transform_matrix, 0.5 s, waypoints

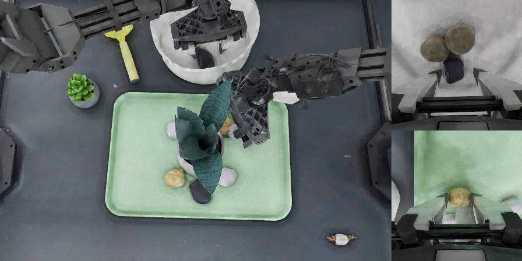R 86 -72 19, -12 32 -94, -94 -35 0, 38. L 249 -36 32, -11 -4 -99, 18 -98 2, 55. Camera -152 1 791, 28 -1 -96, -1 -100 1
right matrix: 0.327 -0.938 -0.118 0.086 -0.882 -0.348 0.317 -0.072 -0.338 0.000 -0.941 0.019; gripper: 0.038
left matrix: 0.978 0.180 -0.105 0.249 0.177 -0.983 -0.036 -0.036 -0.110 0.016 -0.994 0.032; gripper: 0.055

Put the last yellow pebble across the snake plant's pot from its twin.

right matrix: 0.341 -0.932 -0.125 0.082 -0.874 -0.363 0.323 -0.071 -0.346 -0.001 -0.938 0.020; gripper: 0.020
left matrix: 0.977 0.177 -0.119 0.244 0.177 -0.984 -0.011 -0.032 -0.119 -0.010 -0.993 0.010
